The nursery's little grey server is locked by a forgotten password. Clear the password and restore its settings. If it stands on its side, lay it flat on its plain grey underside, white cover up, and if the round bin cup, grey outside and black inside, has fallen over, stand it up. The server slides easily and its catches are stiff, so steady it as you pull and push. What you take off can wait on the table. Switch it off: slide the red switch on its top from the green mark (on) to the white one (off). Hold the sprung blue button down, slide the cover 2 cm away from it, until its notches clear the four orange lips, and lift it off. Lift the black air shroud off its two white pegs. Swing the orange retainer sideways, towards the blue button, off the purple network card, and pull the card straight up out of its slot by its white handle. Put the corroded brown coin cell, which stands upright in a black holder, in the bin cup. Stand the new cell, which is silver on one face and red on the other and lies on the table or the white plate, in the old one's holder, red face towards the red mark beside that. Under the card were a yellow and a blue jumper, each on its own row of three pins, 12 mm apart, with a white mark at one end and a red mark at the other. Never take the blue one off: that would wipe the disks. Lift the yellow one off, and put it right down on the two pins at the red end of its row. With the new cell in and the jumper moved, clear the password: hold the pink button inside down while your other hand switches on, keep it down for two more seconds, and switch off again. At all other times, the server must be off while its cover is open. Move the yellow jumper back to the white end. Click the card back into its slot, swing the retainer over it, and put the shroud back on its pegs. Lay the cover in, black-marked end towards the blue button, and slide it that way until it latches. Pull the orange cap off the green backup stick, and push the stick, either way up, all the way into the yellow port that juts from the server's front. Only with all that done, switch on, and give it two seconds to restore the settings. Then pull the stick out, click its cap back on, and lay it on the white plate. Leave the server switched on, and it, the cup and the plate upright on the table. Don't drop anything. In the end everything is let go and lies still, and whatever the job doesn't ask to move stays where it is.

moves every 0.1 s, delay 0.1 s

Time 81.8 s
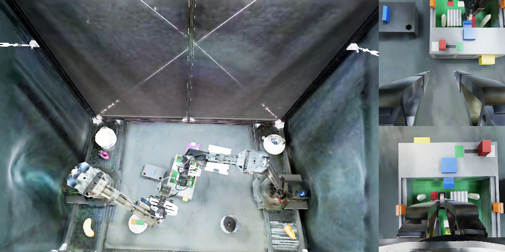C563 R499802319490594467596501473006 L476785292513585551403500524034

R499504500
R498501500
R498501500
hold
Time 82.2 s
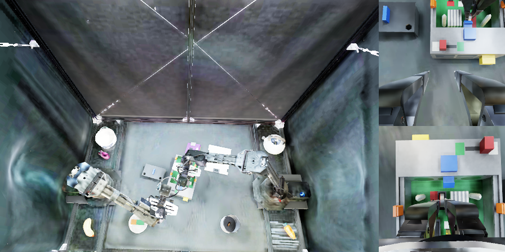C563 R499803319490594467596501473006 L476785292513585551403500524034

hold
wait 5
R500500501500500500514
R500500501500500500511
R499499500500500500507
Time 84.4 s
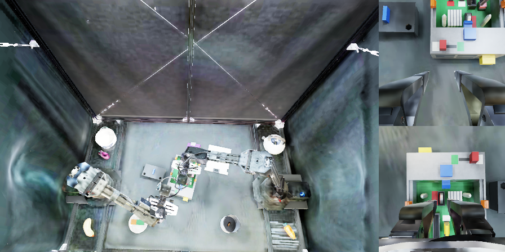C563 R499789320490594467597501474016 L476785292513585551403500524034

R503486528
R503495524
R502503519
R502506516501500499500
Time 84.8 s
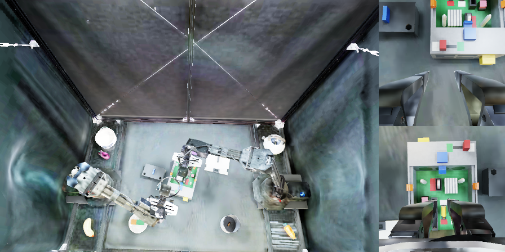C563 R499787329490595469596502474016 L476785292513585551403500524034

R502507514
R502506513
R501504511
R501504509501499499500
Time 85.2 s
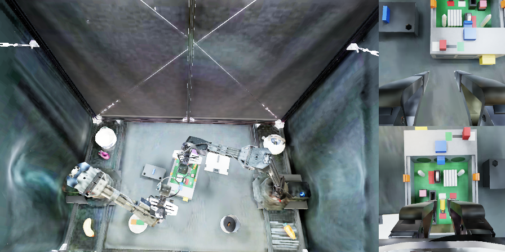C563 R500789333490595470596501473016 L476785292513585551403500524034

R501503508
R501504508
R501504507
R502502505
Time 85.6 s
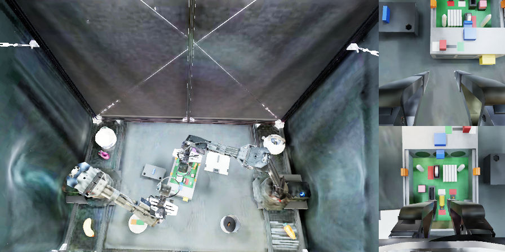C563 R500790335491595471597501474016 L476785292513585551403500524034

R501500504
R501500502
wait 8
R500510500
R500518500
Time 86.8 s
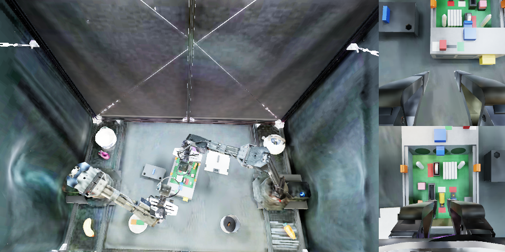C563 R500792336491595471597501474016 L476785292513585551403500524034

R501518500500501501500
R503518499
R503517499
R504517498
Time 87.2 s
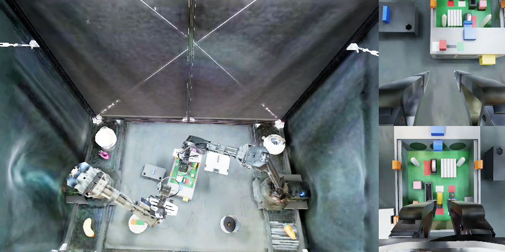C563 R499796337489595472596503474016 L476785292513585551403500524034

R504515498
R504512498
R504511498
R504511497
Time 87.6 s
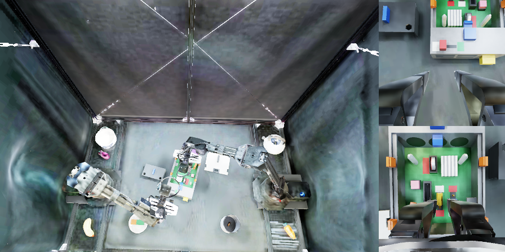C563 R500799337489595472596503474016 L476785292513585551403500524034

R504511498499500498500
R504511497499500497500
R504508497
R503504498
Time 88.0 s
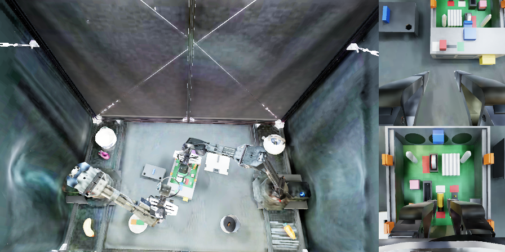C563 R500802337491595471597501474016 L476785292513585551403500524034

R502502498
R502502498
R502501498
R502501498
R501501498
R501501499
R501501499
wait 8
R500500500500500500484
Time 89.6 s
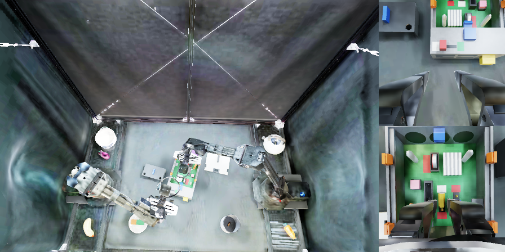C563 R500803337491595471596501474016 L476785292513585551403500524034

R500500499500500500484
R500500500500500500495
R500500500500500500495
R501501500500500500495
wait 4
R500495500
R499490500500500502495
R498484501
R497478501501500503495
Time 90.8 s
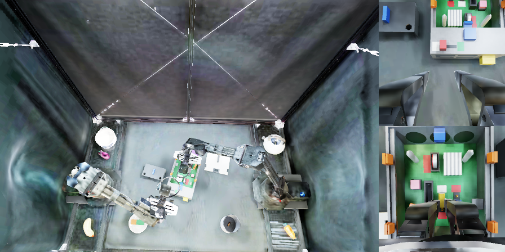C563 R501802336492595471596500474006 L476785292513585551403500524034

R498478506501500503495
R498481510501500504495
R497484513501500504495
R496485512502500504495
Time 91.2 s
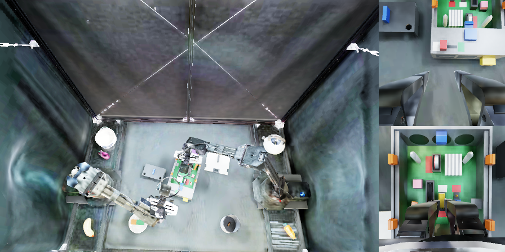C563 R502801337492595470597499474006 L476785292513585551403500524034

R496488510502500504495
R497492509502501503495
R497494509502501503495
R498497508502501503495
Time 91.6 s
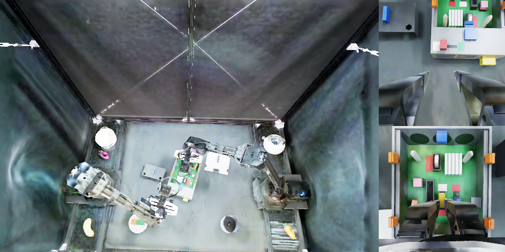C563 R501800337492595470597500474006 L476785292513585551403500524034

R499497508502501503495
R500496508
R500494508
R500493508
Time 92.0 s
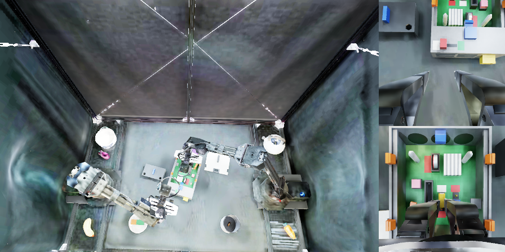C563 R501801337491595470596501474006 L476785292513585551403500524034

R499492508
R499493507
R499494505
R499496503
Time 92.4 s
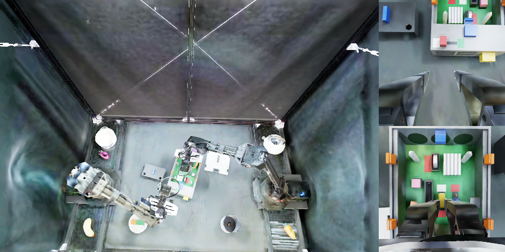C563 R501800339490595472596502473006 L476785292513585551403500524034

R499498500
R499499498
R499499496
R499499496
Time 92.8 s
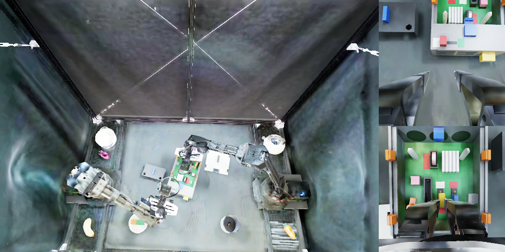C563 R501800340489595472596503473006 L476785292513585551403500524034

R499499497
R499500497
R499500497
R499500497
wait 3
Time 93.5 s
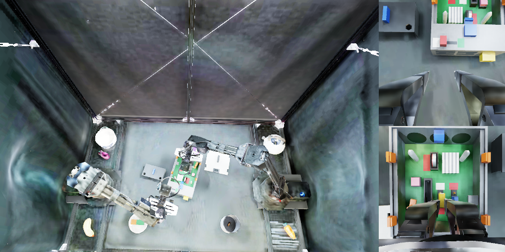C563 R501800339489595472596503473006 L476785292513585551403500524034

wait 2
R500495502
R500491504500502500495
R500491505
R501493508
R502499507
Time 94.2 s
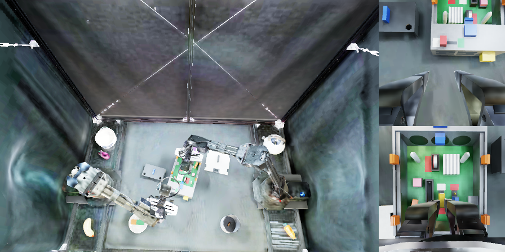C563 R502798339490595471596502473006 L476785292513585551403500524034

R502504506
R503506505
R503506504
R503504504
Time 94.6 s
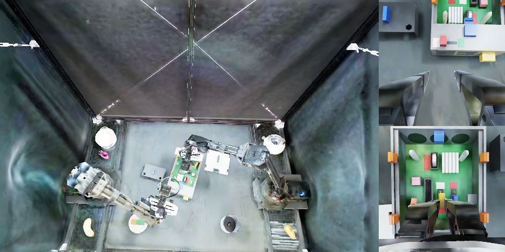C563 R502799340489595472596503473006 L476785292513585551403500524034

R503503504
R504503503
R504503503
R502502503
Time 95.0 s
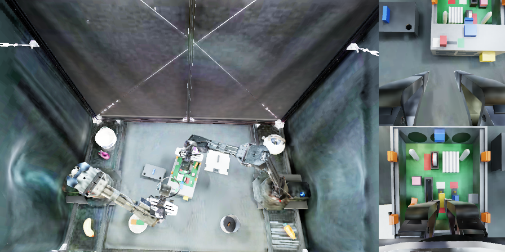C563 R502800340489595472596503472006 L476785292513585551403500524034

R501501502
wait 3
R501500501
R501500502
R500500502
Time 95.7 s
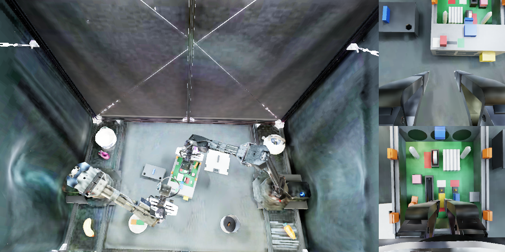C563 R502800341489595472596503472006 L476785292513585551403500524034

hold
R500503501499500499495
R500506501
R500507500
R499510500499500498495
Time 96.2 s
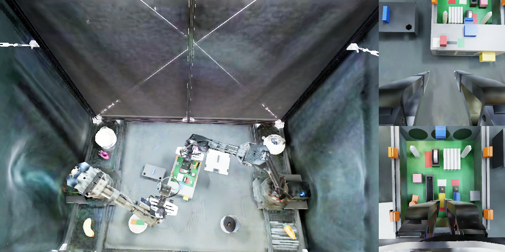C563 R503800341489595472596503472006 L476785292513585551403500524034

R499513500
R499512501
R499510501
R499508500
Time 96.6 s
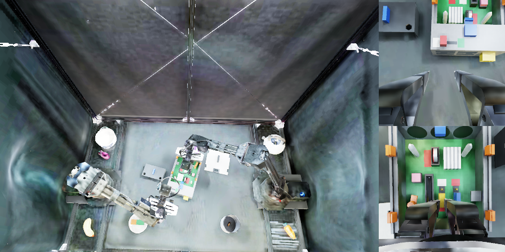C563 R503801341490595471596502472006 L476785292513585551403500524034

R499507501
R499507500
R500507500
R499506500
R499504500
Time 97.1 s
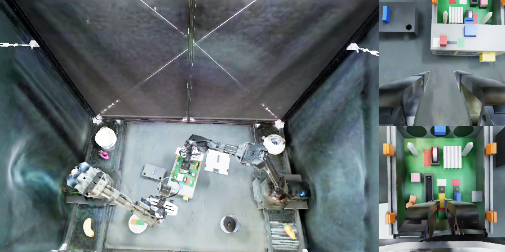C563 R503803341490595471596501472006 L476785292513585551403500524034

R499502500
hold
hold
hold
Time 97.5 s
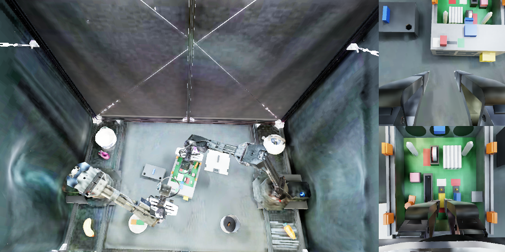C563 R502803341490595471596501472006 L476785292513585551403500524034

R502503501
R502503501
R502503500
R502503500
R502503500
R502504500
R502504500
R502503500
R502503500
R502503500
R502503500500500499514 L505501514500501499491
R502502500500500499510 L509502528500501498491
R501500500500501499506 L512501539500501497495
R500496499 L512500543
R499486499500500501500 L508499528
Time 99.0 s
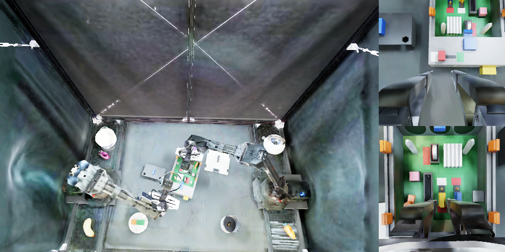C563 R503804341491595471596501472016 L479786303515585551403502526025

R498476500501500503500 L504498513
R497463500501500503500 L501497503
R496450500501500503500 L501497500
R497457500501500503500 L501497500
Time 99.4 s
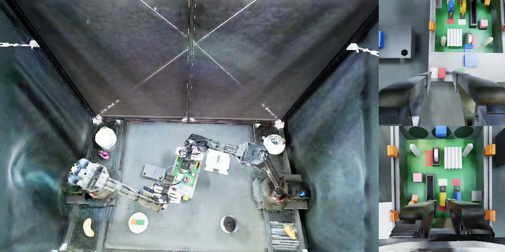C563 R503797341491595471596500472016 L480787306515585551403502525025

R502462492 L501497500
R507465484499501502500 L500498501
R506472485 L500499500
R508486480
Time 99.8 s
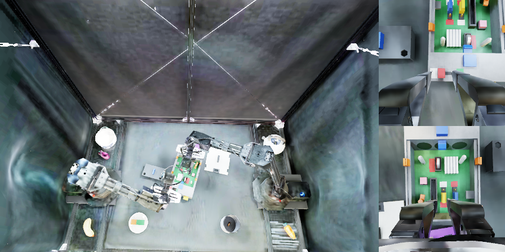C563 R504788339490595471596502471015 L480786306516585551403503525025

R510496478499499500500
R509498478
R508497481498500501500
R506497484
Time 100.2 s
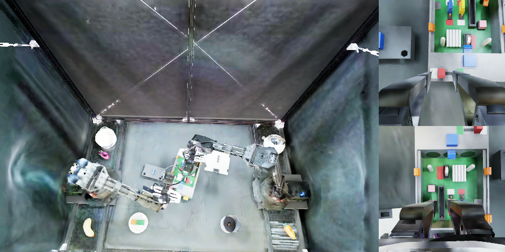C563 R507789333491595469596500472016 L480786306516585551403503525025

R505496487
R504496487
R503495488
R504495488
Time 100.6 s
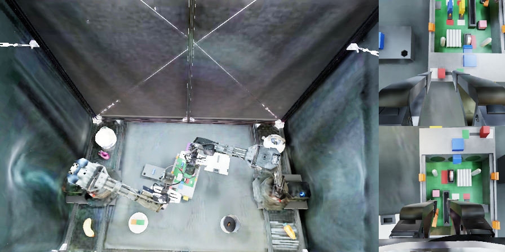C563 R509791331490595469596500472015 L480786306516585551403503525025

R504495488499500500500
R503495491
R502494493
R501493495
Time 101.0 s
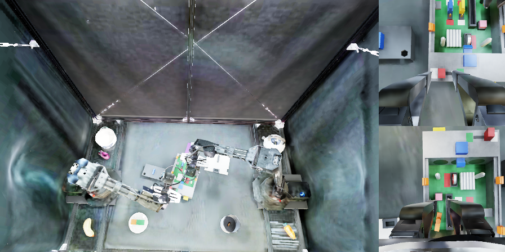C563 R510791329491594468596499472015 L480786306516585551403503525025

R501493495
R501493495
R501493495
R500495496
R500497497
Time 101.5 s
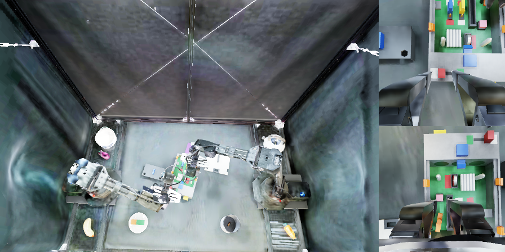C563 R510790328491594468596500472015 L480786306516585551403503526025

R500498498
hold
hold
hold
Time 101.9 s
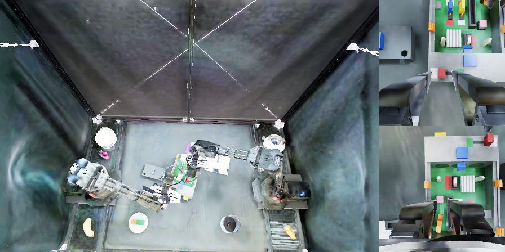C563 R510790327490594468596500472015 L480786306516585551403503526025

hold
R500512500500500500485 L501508499
R501522500500500500485 L500516500
R501521500 L500515500
R501524500 L499514500500501501500
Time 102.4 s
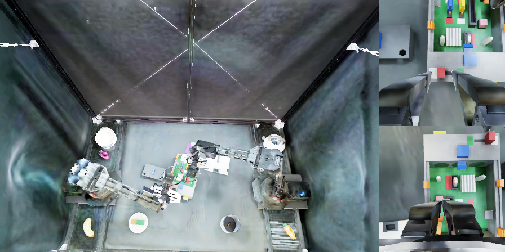C563 R510792327489594468596501471000 L480789306516585550403503526025

R501525500 L499512501500500502500
R501525500 L500511501
R501523500 L499510501500500503500
R502521500 L499507500
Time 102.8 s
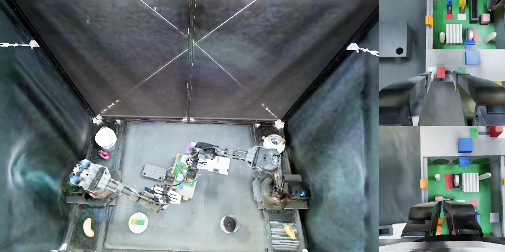C563 R510798327489594468596502471000 L480792306515585550404502527025

R503518500 L499505501
R503517500 L500504501
R503517500 L500504501
R503518501 L500502501
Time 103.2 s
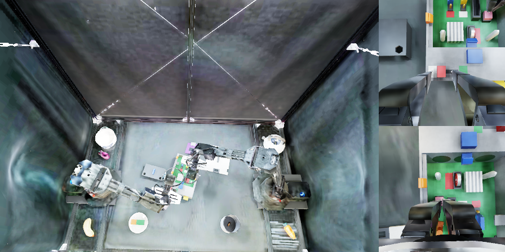C563 R510801327489594468596502471000 L480793306515585550404501527025

R503516501
R503512501
R503510501
R502509501
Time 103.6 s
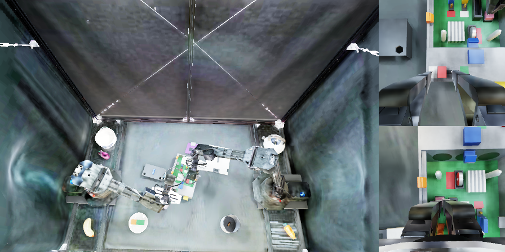C563 R510803327489594468596502471000 L480793306514585550404500527025

R502509501
R502508501
R502507501
R501504501
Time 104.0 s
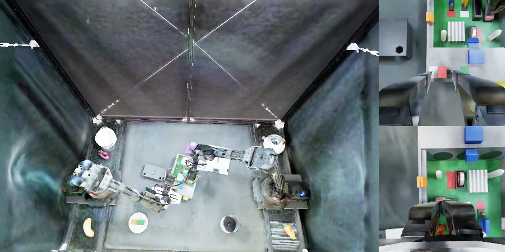C563 R510804327490594468596501471000 L480793306514585550404500526025

R502503501
R501502501
R501503501
L506499499
R501502501 L510500497
R501502500 L512500497
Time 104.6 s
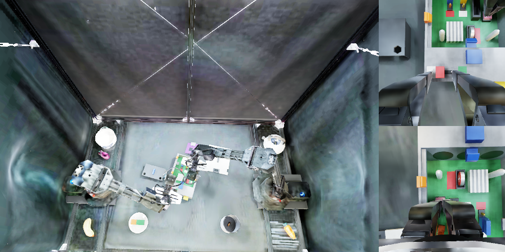C563 R510804327490594468596501471000 L481793305514586550404501527025

L510500497
R501502500 L509499498
L508499498
R501502501 L509499498
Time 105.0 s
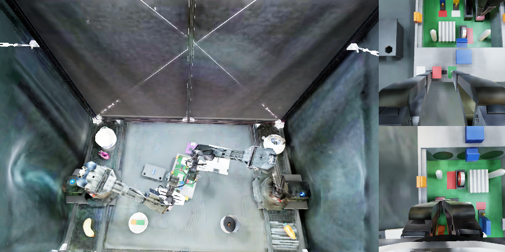C563 R510804327490594468596501471000 L485793304514586550404500527025

L509499497
R501502501 L507499498
R501502500 L504499499
R501502500 L503498499
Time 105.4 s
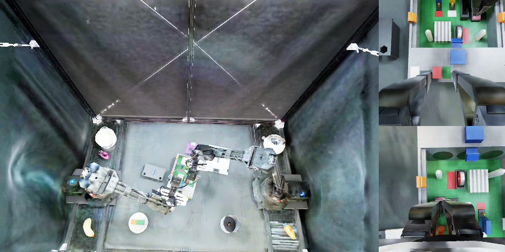C563 R511804327490594468596501471000 L487793304513586550403499526025

R501502500 L503499500
R500502501 L503499500
R500502501 L503498500
R500502501 L502499500
R501502501 L502499500
R501502501 L501498500
R500502501
hold
R501502500
R501502501
R501502501
hold
R501502500
hold
R501502500
hold
R500502501
R500502501
R501502500
R501502501
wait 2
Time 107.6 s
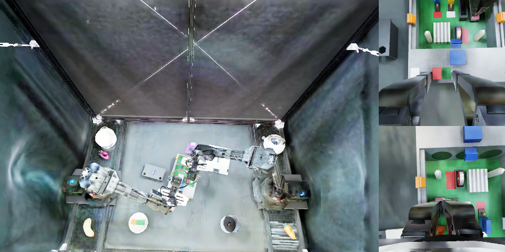C563 R511804327490594468596500471000 L487793304514585550404500526025

R501502500
L499501500
L493501502
R500502501 L487501503
L487502502
R501502501 L485505503500498501500
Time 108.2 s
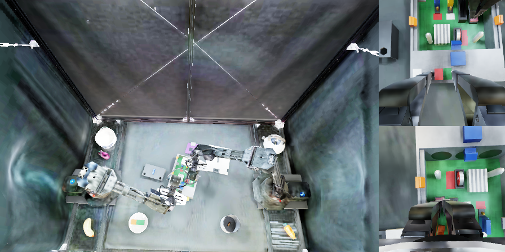C563 R511804327490594468596500471000 L486791304516585550404502527025

R501502501 L484506503
R500502501 L484507503
L488506501
L488507501
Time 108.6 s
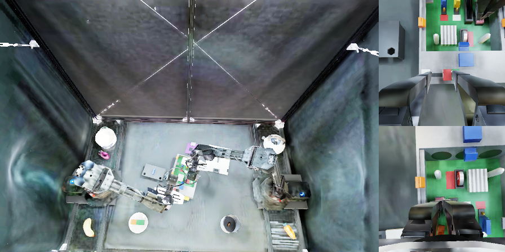C563 R511804327490594468596500471000 L483791305516585550404503526025

R500502501 L486507501501499503500
R500502501 L485507501501499503500
R500502501 L484508501501499503500
R500502501 L486508501501500503500
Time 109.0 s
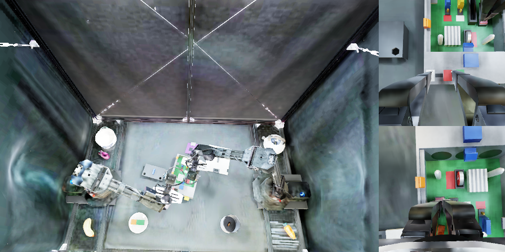C563 R511804327490594468596500471000 L481791306516585550403503525025

R500502501 L489508500501500503500
R501502501 L491508499
R500502501 L492508499500500503500
R500502501 L492508499500500503500
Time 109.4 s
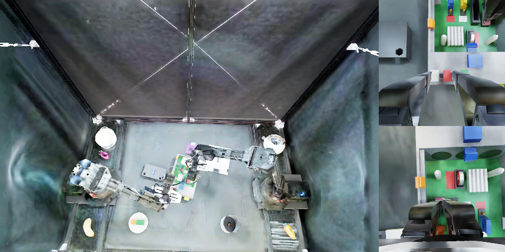C563 R511804327490594468596500471000 L480791306516585550403503525025

L492508499500500503500
R501502501 L493507499
R501502501 L495505499
L497504499
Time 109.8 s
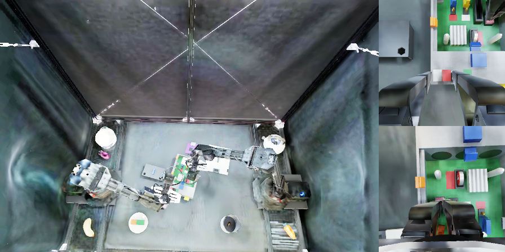C563 R511804327490594468596500471000 L479792307515585550403502525025

R500502501 L498504499
R500502501 L498503499
R501502501 L499502500
R501502501
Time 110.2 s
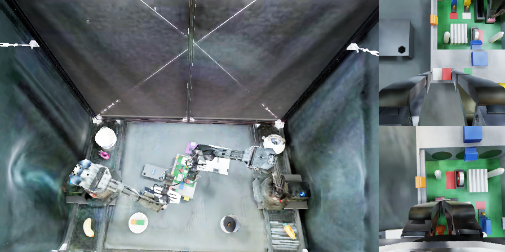C563 R510804327490594467596501471000 L479793306514585550403501525025

R501502501
R501502501
R501502501
R501502501
R501502501
R501502501
R501502501
R501500501 L504497499
R500497501 L508494497
R499485501 L508484497
R498473501 L508475498
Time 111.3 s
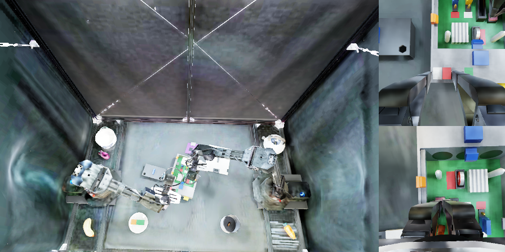C563 R511804327491594467596499472000 L479792306512585551403499525025

R497460501 L510466497
R495450502501500503500 L512459497499500497500
R490454508502500504500 L525471496500500497500
R487464514503500504500 L537486494500500496500
